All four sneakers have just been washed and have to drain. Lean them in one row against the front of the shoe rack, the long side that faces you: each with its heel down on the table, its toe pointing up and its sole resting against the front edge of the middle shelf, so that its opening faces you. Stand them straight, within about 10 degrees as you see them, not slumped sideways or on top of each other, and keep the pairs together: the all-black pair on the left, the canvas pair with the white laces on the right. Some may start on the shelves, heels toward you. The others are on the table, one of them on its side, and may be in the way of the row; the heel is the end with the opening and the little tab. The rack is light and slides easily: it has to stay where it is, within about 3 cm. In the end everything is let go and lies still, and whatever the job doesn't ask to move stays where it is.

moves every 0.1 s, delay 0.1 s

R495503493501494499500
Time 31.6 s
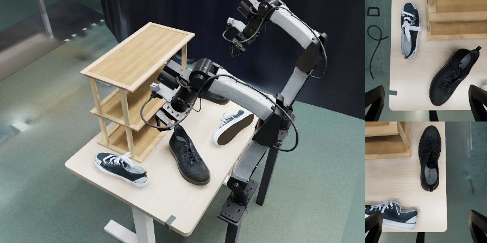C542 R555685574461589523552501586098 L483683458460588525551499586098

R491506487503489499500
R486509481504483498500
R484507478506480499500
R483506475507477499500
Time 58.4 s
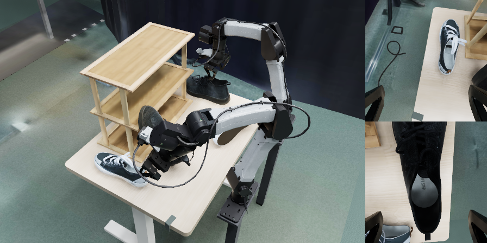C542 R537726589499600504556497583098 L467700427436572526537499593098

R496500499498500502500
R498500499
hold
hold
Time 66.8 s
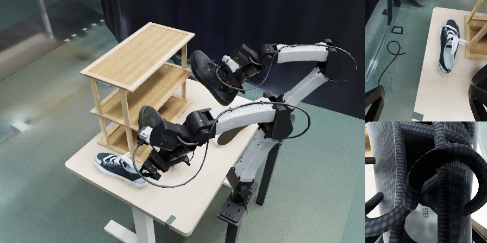C542 R539713546440573534556508582070 L467700427436572526537499593098

R481521482510504506490
R491523493509505501490
R491524494510505501490
R486523490511504503490
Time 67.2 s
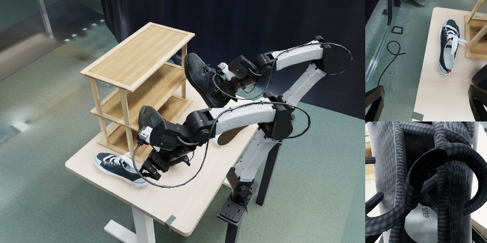C542 R531714538432563537554509584070 L467700427436572526537499593098

R480524483512502505490
R491525492510503500490
R493526493511503499490
R488525490512503502490
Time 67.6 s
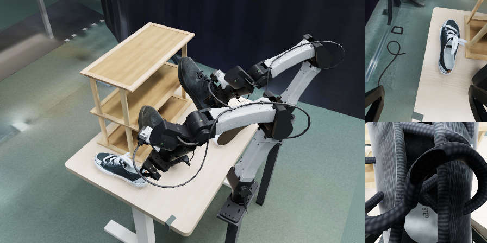C542 R523716531425555537550509586070 L467700427436572526537499593098

R483527482512502503490
R494529492511503498490
R496530493512503497490
R492527489512503500490
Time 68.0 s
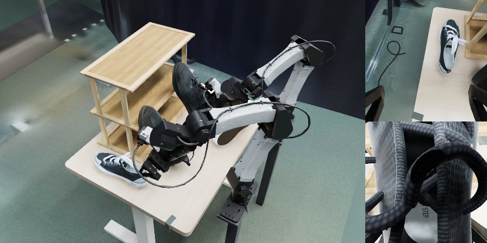C542 R515719523420547538547509588070 L467700427436572526537499593098

R487531482512502500490
R495528491511503497490
R493526493510504498490
R488520491509504501490
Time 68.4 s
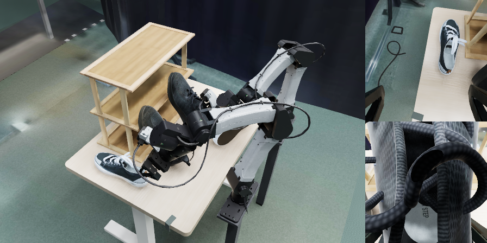C542 R509726515418543539545505589070 L467700427436572526537499593098

R487521488509504501490
R489522491508503500490
R491518496507504500490
R492516500507504500490
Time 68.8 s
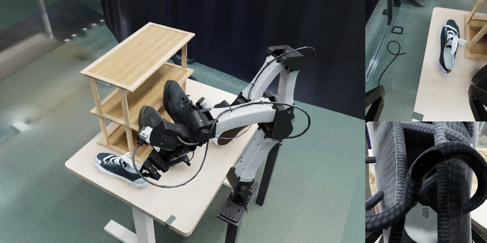C542 R504732510417539540545503589070 L467700427436572526537499593098

R495514501506504500490
R499511502506503499490
R500511504506503499490
R499511505505503499490
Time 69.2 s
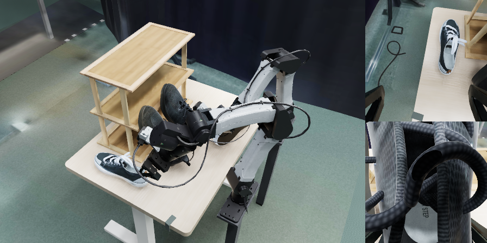C542 R501735508417538541545503589070 L467700427436572526537499593098

R499513506505503498490
R499514507505503498490
R498514507505503499490
R499513507505503498490
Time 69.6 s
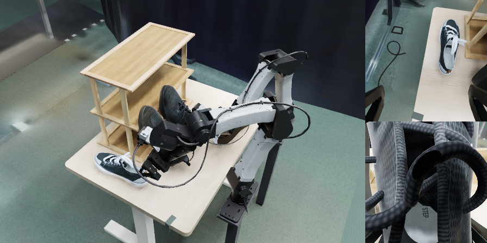C542 R500736508416537541545503589070 L467700427436572526537499593098

R501512508505503497490
R502509508504503498490
R502507508504503498490
R502507508504504498490
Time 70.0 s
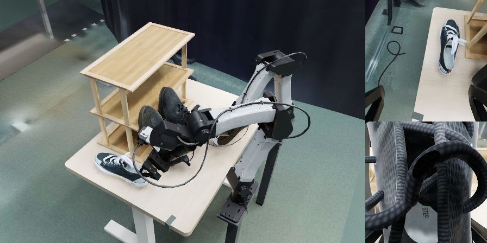C542 R499737507416536541544502590070 L467700427436572526537499593098

R502508508504504498490
R503507508503503499490
R503506507503503498490
R504506507503502498490
